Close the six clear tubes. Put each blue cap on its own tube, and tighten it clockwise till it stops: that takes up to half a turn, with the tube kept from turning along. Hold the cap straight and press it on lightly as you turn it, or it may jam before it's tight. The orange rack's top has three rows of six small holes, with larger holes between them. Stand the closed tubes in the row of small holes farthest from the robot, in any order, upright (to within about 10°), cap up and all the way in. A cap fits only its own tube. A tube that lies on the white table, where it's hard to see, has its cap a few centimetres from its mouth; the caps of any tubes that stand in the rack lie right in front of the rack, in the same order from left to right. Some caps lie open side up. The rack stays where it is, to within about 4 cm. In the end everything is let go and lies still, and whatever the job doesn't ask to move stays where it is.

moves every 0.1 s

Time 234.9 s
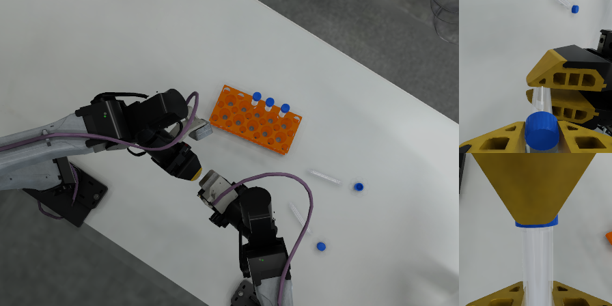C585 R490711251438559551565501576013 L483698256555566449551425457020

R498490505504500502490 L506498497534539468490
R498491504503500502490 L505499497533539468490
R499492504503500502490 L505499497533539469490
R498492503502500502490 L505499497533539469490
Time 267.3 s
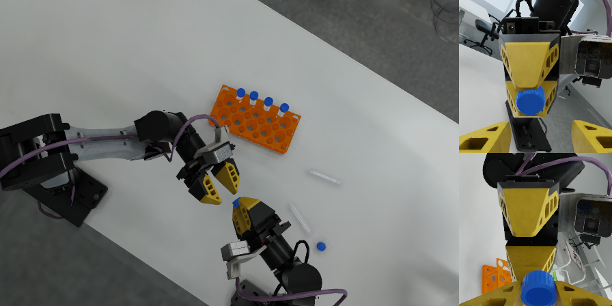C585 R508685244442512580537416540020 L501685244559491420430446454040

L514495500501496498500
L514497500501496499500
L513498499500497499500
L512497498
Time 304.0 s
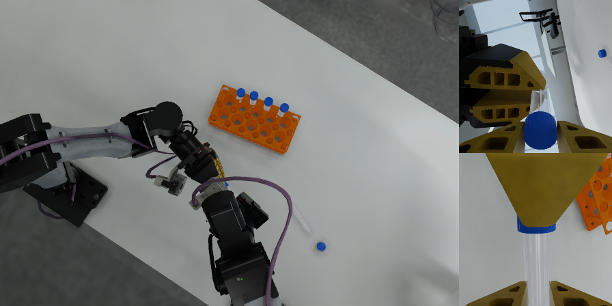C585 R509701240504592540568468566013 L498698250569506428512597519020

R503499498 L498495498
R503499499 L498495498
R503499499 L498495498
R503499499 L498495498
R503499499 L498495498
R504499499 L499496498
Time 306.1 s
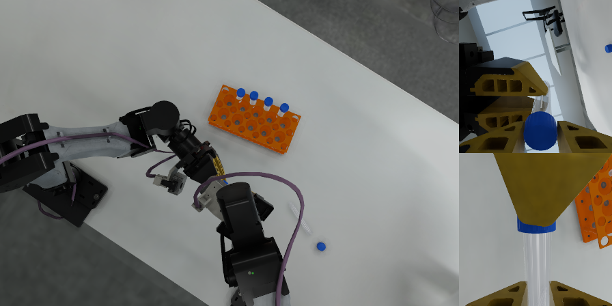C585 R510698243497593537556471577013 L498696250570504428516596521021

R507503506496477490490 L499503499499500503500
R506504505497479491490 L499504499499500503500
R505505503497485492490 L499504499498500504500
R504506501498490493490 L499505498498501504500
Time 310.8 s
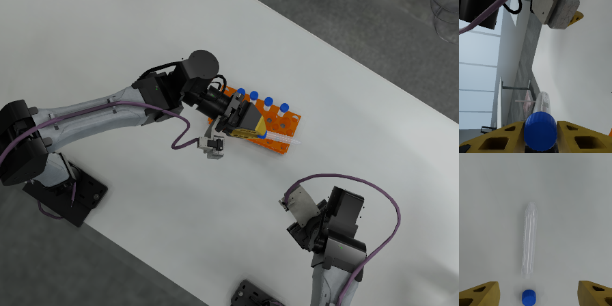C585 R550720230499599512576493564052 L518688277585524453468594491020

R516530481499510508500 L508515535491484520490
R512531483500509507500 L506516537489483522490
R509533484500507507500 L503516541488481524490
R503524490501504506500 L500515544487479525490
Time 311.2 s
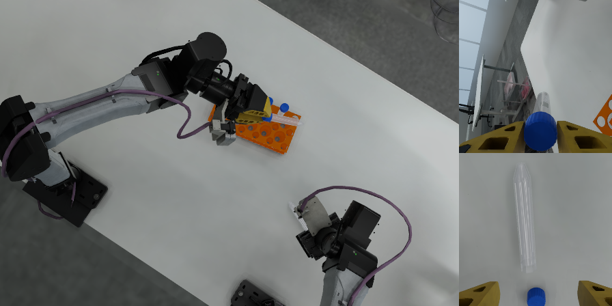C585 R556730222495599510584499554052 L521686285586533462457588478020

R499513498501501504500 L497516545487478526490
R496503504503499503500 L492517542486478527490
R495502503502499502500 L489519540486478527490
R495502502501499503500 L484519538486478527490
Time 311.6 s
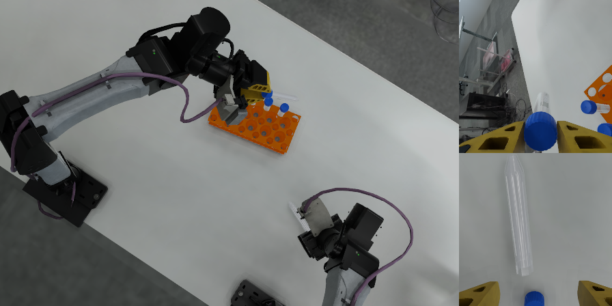C585 R558732221494599511586499552052 L520682298585546475448574458020

R494502500501499503500 L480519537486478527490
R494502500501499503500 L476518535486478527490
R493502500500498503500 L473518534486477527490
R493502499500499503500 L469518531486477528490
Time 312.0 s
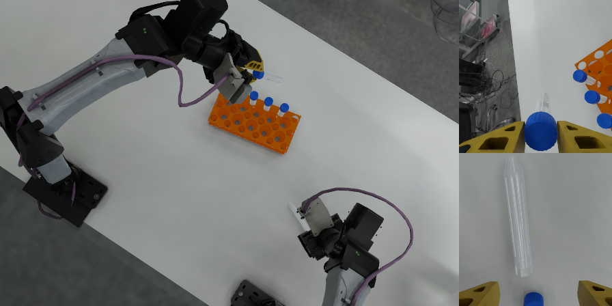C585 R558732222494599511585499552052 L515680307579559485445559440020

R493502499500499503500 L466518528486478528490
R494502499 L461517525487478527490
R494502499500499503500 L457518523487478527490
R493502499500499503500 L454517520487478528490
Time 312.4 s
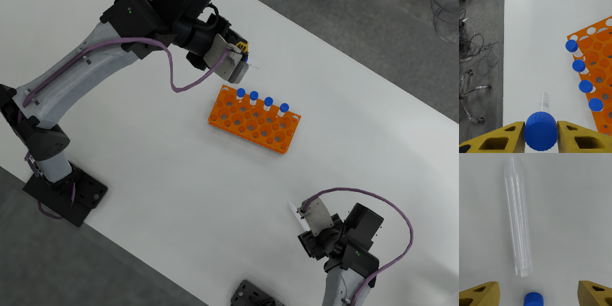C585 R558732222494599511585499552052 L508678314571570493449544426020

R493502499500499503500 L453515518487478527490
R493502499500499503500 L455518512487479528490
R494502499500499503500 L456522507486480528490
R494502499500499503500 L474535498486484528490
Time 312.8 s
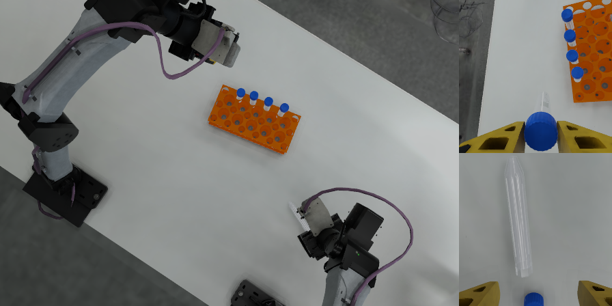C585 R558732222494599512585499552052 L497676318556582498459526413020

R494502499 L489547490485488528490
R494502499 L495544491488492523490
R495502498 L500543488490496520490
R495502498 L500536488493497516490
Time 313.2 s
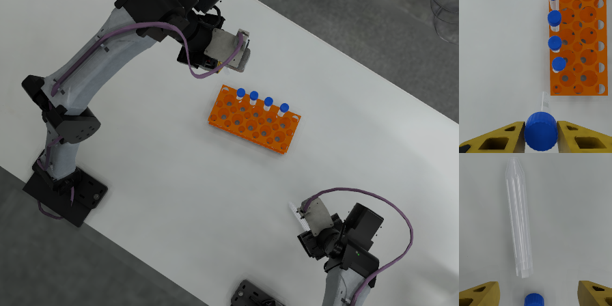C585 R557732222494599512585499552052 L499687315542590492462509408020

R495502498 L501530491495498513490
R495502498 L502529492496498512490
R495502498 L500526495497499511490
R495502498 L498525498498499509490
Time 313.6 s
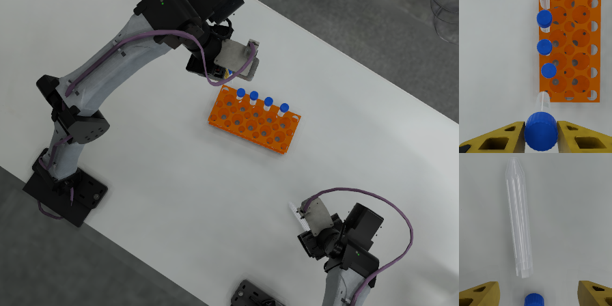C585 R557732222494599512585499552052 L501691312537592489463503407020

R495502498 L496523500498499508490
R495502498 L495523501499499508490
R495502498 L496521501500500507490
R495502498 L497520501500500506490
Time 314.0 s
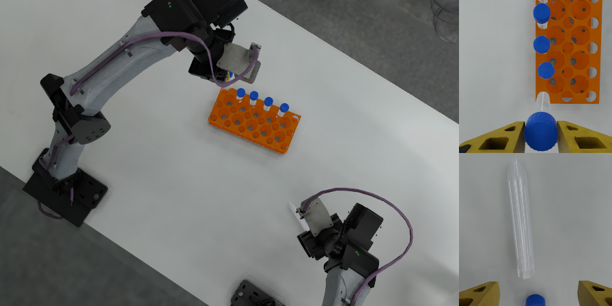C585 R557732222493599512585500552052 L501696312534593487464500407020

R496502498 L497519500500500506490
R498501499 L496516501500500505490
L496512501501500504490
L495509501501500504490
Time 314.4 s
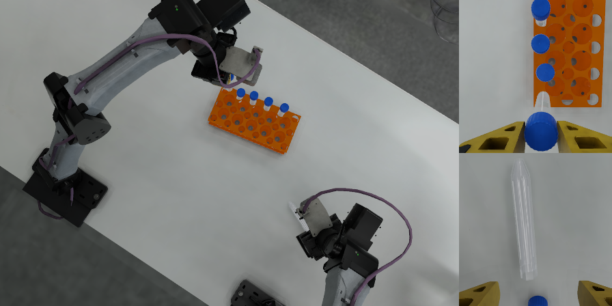C585 R557733221492599512585501552052 L502699311532594486464499407020

L494505501501500504490
L494502501502501503490
L494502501502501503490
L494502501501501504490
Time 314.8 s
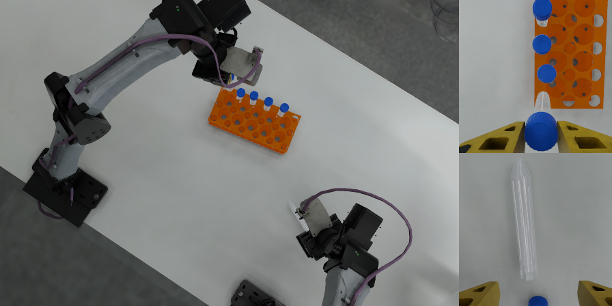C585 R556733221492599512585501552052 L502700312533593486464499407020

L493502500501501504490
L493502500501501504490
L493504500501501504490
L493504500501501504490
L493504500501501504490
L493504500501501504490
L493504500501501504490
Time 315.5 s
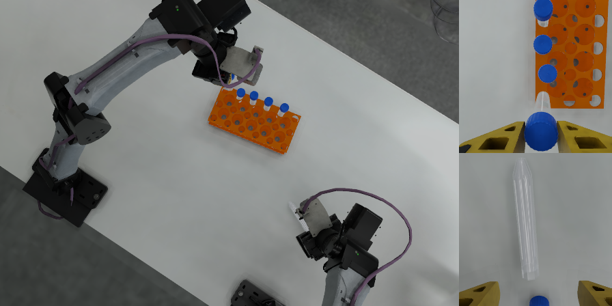C585 R556733221492599511585501552052 L502699312533593487464499407020

L493503500501501504490
L494503499500501504490
L495503499
L497502499
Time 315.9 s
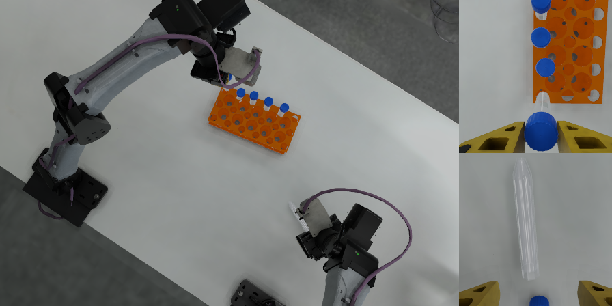C585 R556733221492599511585501552052 L501700312530594487464499407020

L498501500
R498509499500499500500 L498501500
R496516498500498500500 L498501500
R495519498
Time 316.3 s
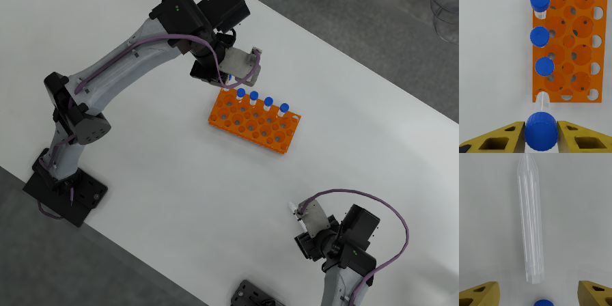C585 R556735220491599510585502553052 L501700312530595487464499407020

R497517501501497499500 L499502500
R500513505503497498500 L499502500
R501511506503498498500
R501509506503498498500 L499501500
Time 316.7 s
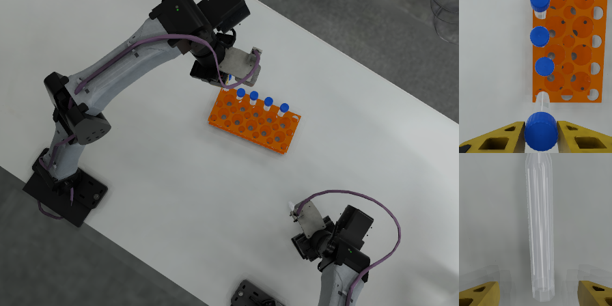C585 R554740219490599509584503554052 L501700312530595487464499407020

R501509505503499498500 L499502500
R501509505
R501510504
R501508504
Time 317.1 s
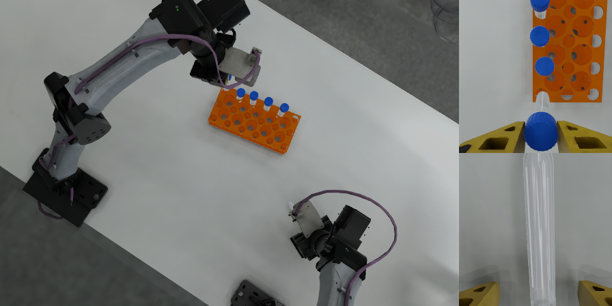C585 R554743219491599510584502555052 L501700312530595487464499407020

R501505504
R501502504
R501501504
R500501503
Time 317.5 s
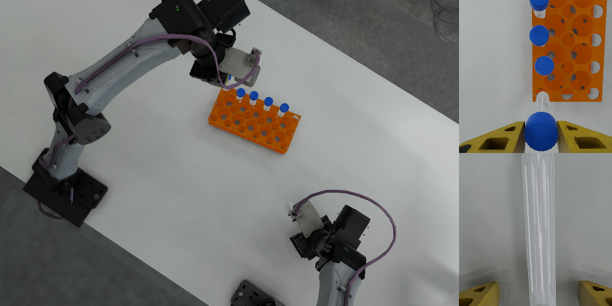C585 R554744219491599510584502555052 L500700312530595487464499407020

R500501503
R500501503
R500501503
R500501503
R500501503
R500501503
R500501503
R500501503
R500501503
R500501503501499500492 L499505501502500500490
R500501502501499500492 L499510501504500500490
R499501502500499500484 L498513500504500500490
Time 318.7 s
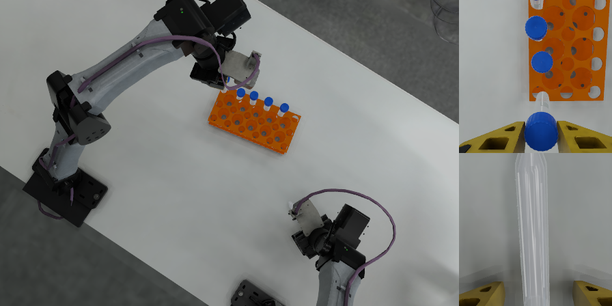C585 R555744221492599512583500555042 L500706311526596486463496407020

R499501500500500500484 L500505501506500497490
R499501499499500501484 L502491502506500494490
R499501498499500501484 L502483503506499494490
R500501498499500501484 L502481503505499494490
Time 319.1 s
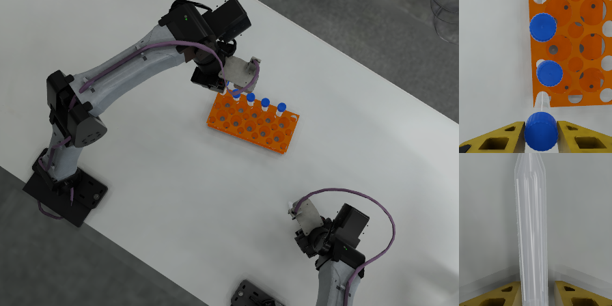C585 R555744221492599512583500556018 L499709311525596488463498407020

R500501497499501500487 L501483502504499495490
R500494497499501500489 L501484501503499495490
R500488497499501500490 L501485501503500496490
R500484497499501500494 L501485501503500496490
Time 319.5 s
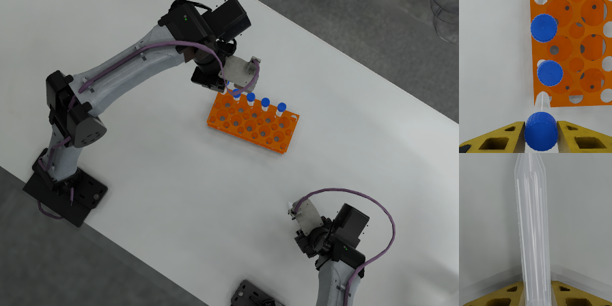C585 R554744221491599512583501556015 L500709311526596488463499407020

R500481497499501500494 L501484501503500496490
R502479500500501499494 L501484501503499496490
R503479502 L501485501503499496490
R502481501 L501485501503499496490
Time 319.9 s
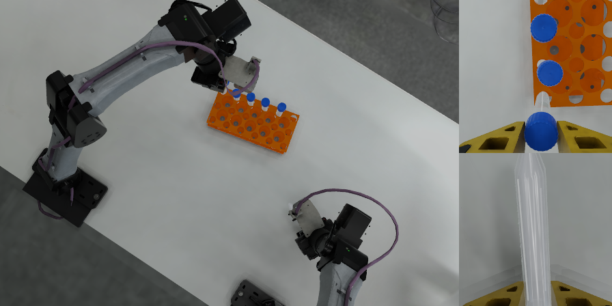C585 R554740220490599511583502556015 L500709311526596488463499407020

R502481501 L501484501503499496490
R502482500 L500484501503500496490
R503484501 L501484501503500496490
R503487501 L501484501503499496490
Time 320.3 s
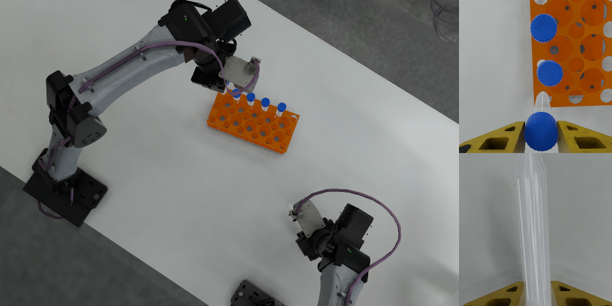C585 R554738220490599510583503556015 L500709311526596488463499407020

R503489501 L501484501503499496490
R503489502 L501484501503499496490
R504489502 L500484501503500496490
R504491502 L501484501503500496490
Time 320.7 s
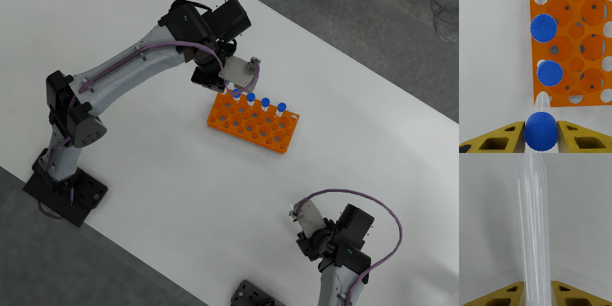C585 R554737220490599510583502556015 L500709311525596489463499407020

R503493501 L501485501503499496490
R503494501 L500484501503499496490
R503494501 L500484501503499496490
R503494501 L500485501503499496490
R503494501 L501484501503500496490
R503494501 L501484501503500495490
R503494501 L501484501503499495490
R503495502 L500485501503499496490
R503496501 L500485501503499496490
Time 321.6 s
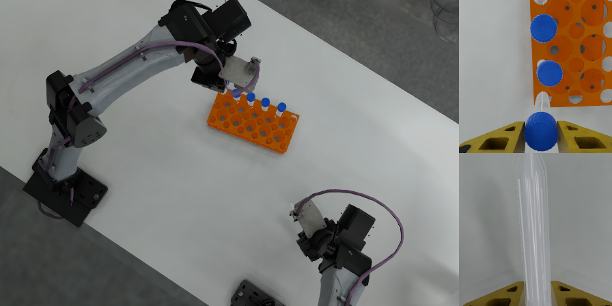C585 R554736221491599511583501556015 L500709311526596489463499407020

R502499500 L500484501503499496490
L500484501503500496490
L500484501503500496490
L500484501503499496490
L500485501503499496490
L500484501503499496490
L500484501503499496490
L500484501503499495490
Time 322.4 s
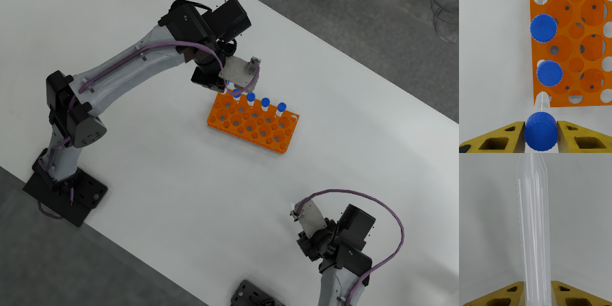C585 R554736221491599511583501555015 L500709311526596489463499407020

L500482501503499495490
L500483501503499495490
L500483501503499495490
L500483501503499495490
L500483501503500495490
L500483501503499495490
L500484501503499496490
L501484501503499496490
L501484501503499496490
L501484501503499496490
L500484501503499496490
L500484501503499496490
L500484501503499496490
L500484501503499496490
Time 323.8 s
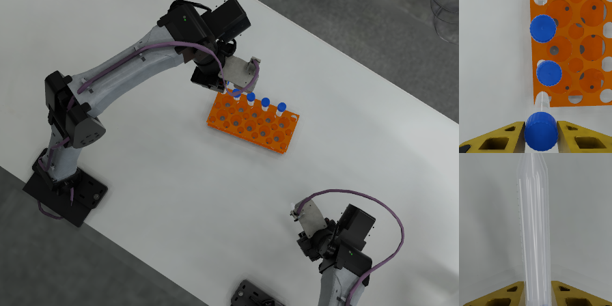C585 R554736220492599511583501555015 L500709311526596489463499407020

L500482502503499495490
L501482502503499495490
L501487501502499496490
L500495501
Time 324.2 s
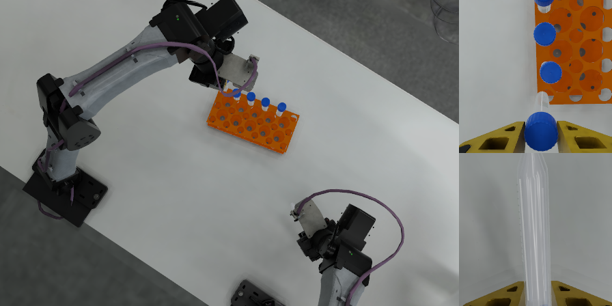C585 R554735220492599511583501555015 L500704311530595492463503407020

L500498501
hold
L499498500
L499498500
L499498500
L499498500
L499498500
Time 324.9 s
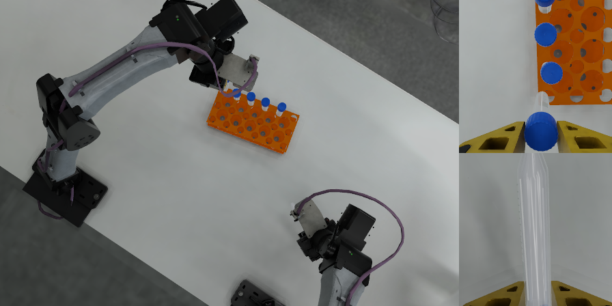C585 R554735220492599511583501555015 L500704311530595492463504407020

L500498500
L500498501
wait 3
L498501499499500501490
L497502497498500501490
L496503496497500502490
L496503496497501502490
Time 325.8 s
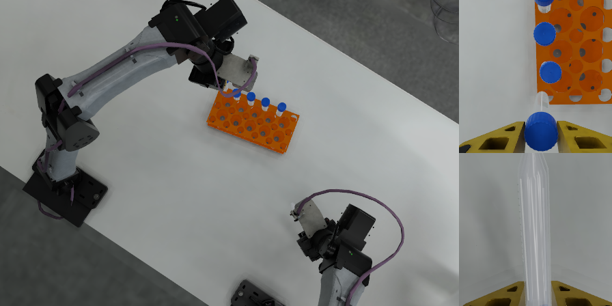C585 R554735220492599511583501555015 L500704311530595492463504407020

L497503496
L497502496
L498502497
L498502497
L498502497
L499502497
L499502497
L499502497
L499502497
L499502497
L499502497
L499502497
L498506497
L498510498
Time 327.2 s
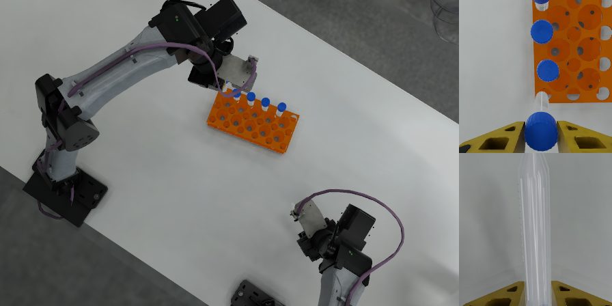C585 R554735220492599511583501555015 L499705311529595491463502407020

L498514499
L500515500
L501515501
L500515501
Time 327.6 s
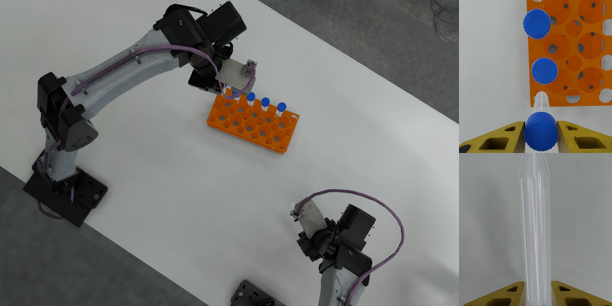C585 R554735220492599511583501555015 L498711310527596490463501407020

L500510501
L501509501
L501507501
L501508501
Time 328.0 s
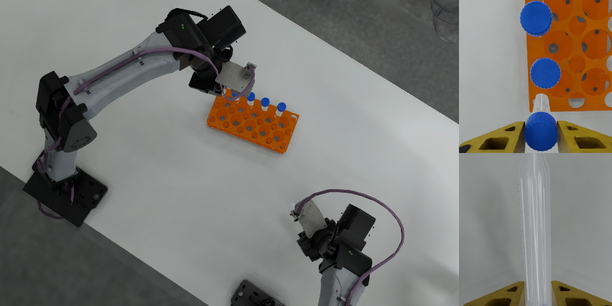C585 R554735220492599511583501555015 L498714310527596490463501407020

L501506501
L501506501
L501506501
L500507501
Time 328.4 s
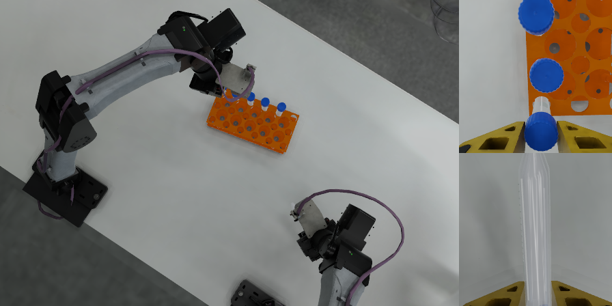C585 R554735220492599511583501555015 L498717310527596490463501407020

L500505501
L500502501
hold
hold
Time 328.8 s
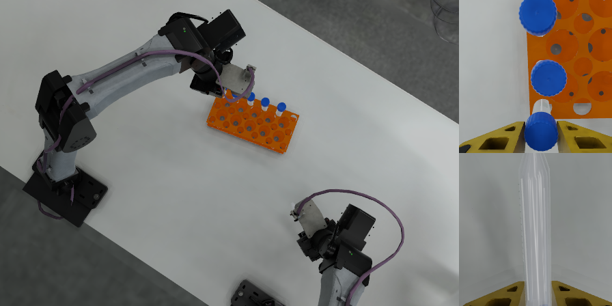C585 R554735220492599511583501555015 L499717310528595490463501407020

hold
L499501500499500499521
L499501500499500500521
L499500500499501500516
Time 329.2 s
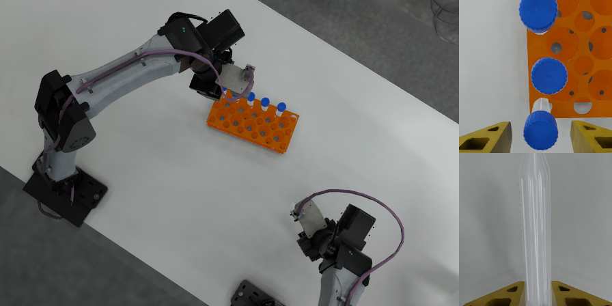C585 R554735220492599511583501555015 L498718311528595490464501407039

hold
hold
hold
hold
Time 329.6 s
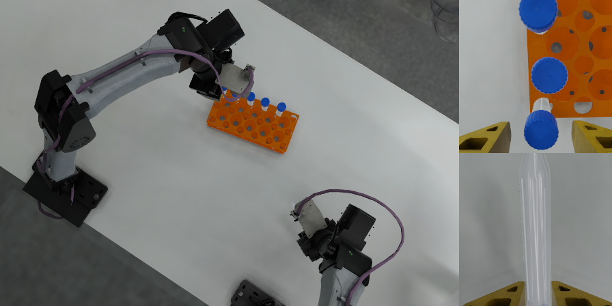C585 R554735220492599511583501555015 L498718311528595490463501407040

L500489499
L501479499
L501472499
L499472499
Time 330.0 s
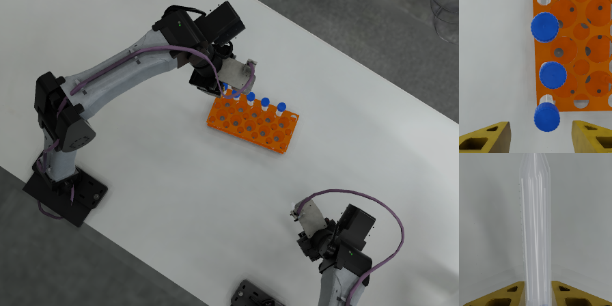C585 R554735220492599511583501555015 L499709311531595491463504407040

L498474495499501501500
L498475492500503501500
L501483486504507499500
L504487480507511496500
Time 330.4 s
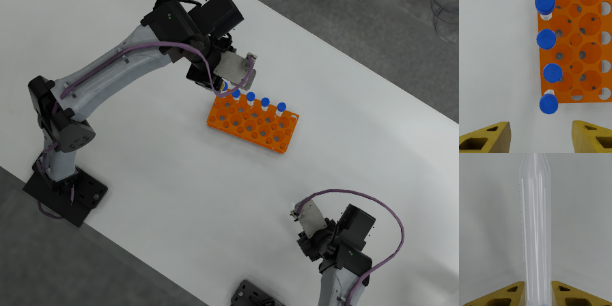C585 R554735220492599511583501555015 L499700311534594493461507408040

L506489476512514493500
L510486474516516489500
R489494509501500507490 L512485478518515487500
R478489518501500513490 L513487484519513486500
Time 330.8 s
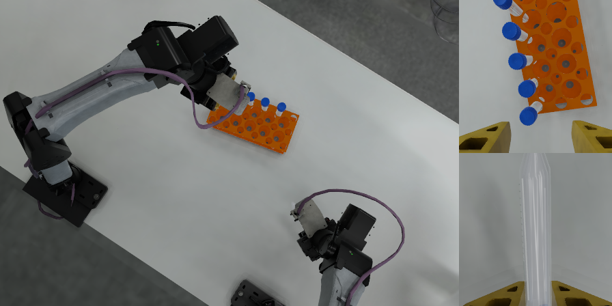C585 R554734222490599512583501555015 L499696300541591497448520417040

R472487522501500516490 L513491491517510488500
R464488522499501521490 L512493491516510488500
R459488518496502524490 L511493490517510487500
R461488515496503523490 L509494489515509488500
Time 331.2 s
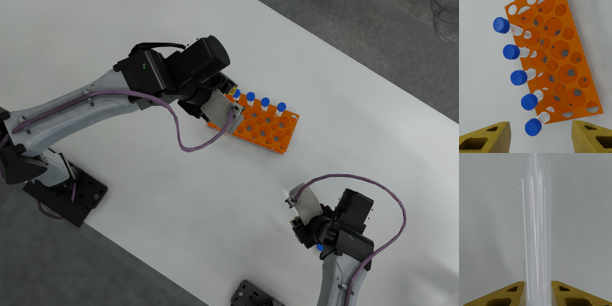C585 R546729230475596514582512556015 L500695295550587502442536427040

R459486515495503523490 L508491487516509487500
R457484514493503524490 L509489487517510486500
R460485513493503523490 L507491488516509487500
R459483512492503524490 L506491487516509486500
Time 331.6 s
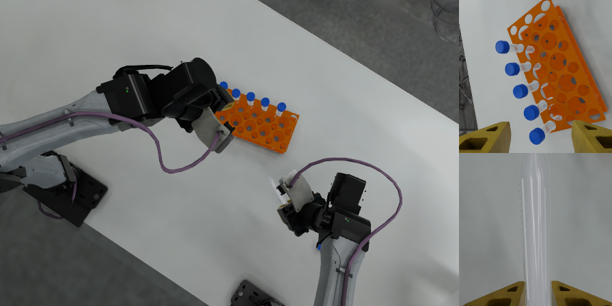C585 R536724237459590513578528555015 L499693288559580506438550439040

R457482510490504524490 L506491486517508485500
R460482509490503523490 L505493487515507487500
R458481509489503523490 L504491486516507485500
R458479508487504524490 L503491486516507484500
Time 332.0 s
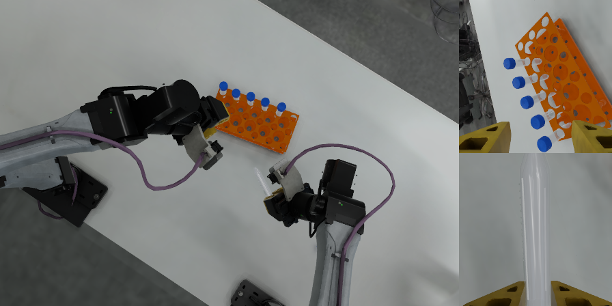C585 R525718242443582509573545552015 L496692282568572509439564452040

R461481507488503522490 L501493487515506485500
R461479507486503523490 L500491486515507484500
R460477507485503523490 L499491486516507483500
R464479506486503521490 L499493488515506485500
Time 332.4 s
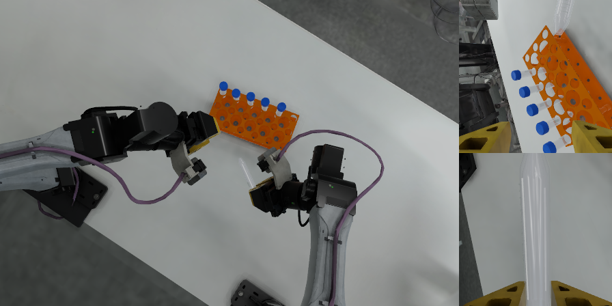C585 R516712245431572504565559548015 L493692276576564511443574465040

R462477505484503521490 L497493486515506483500
R461476505482503522490 L495492485516506481500
R466479505484503520490 L495494487514504483500
R466480504483503519490 L494492487514504482500
